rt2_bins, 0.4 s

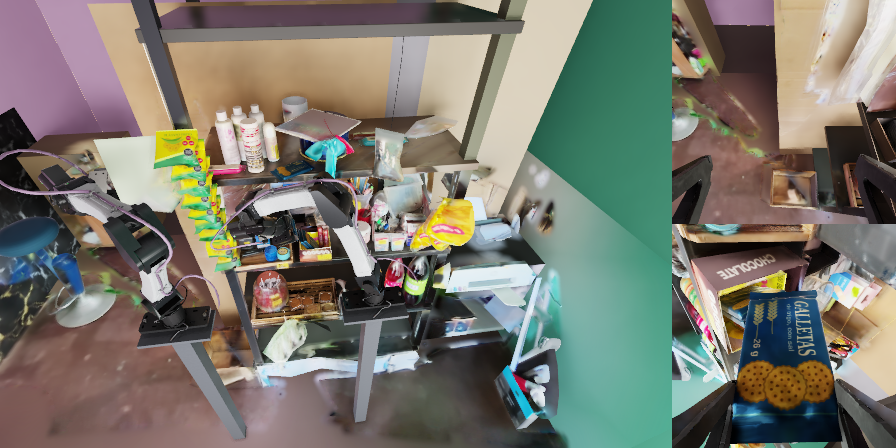R 212 -64 571, 61 -47 -64, 77 16 61, 60. L 273 470 692, 83 -2 -56, -1 -100 3, 90. Camera -606 -110 1281, 75 -10 -65, -13 -99 0

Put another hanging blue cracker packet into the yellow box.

0 125 120 119 128 128 128 88 128 128 128 128 128 128 0
